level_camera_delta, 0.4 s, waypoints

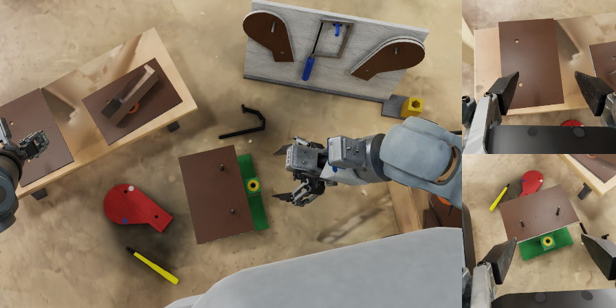R 85 910 172, -62 79 4, 6 0 100, 80. L -422 956 256, -16 83 53, 92 -7 38, 69. Camera 1191, 0 97 23, 100 0 0

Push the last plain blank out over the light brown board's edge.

R500500500500500500499 L481494508497501507501
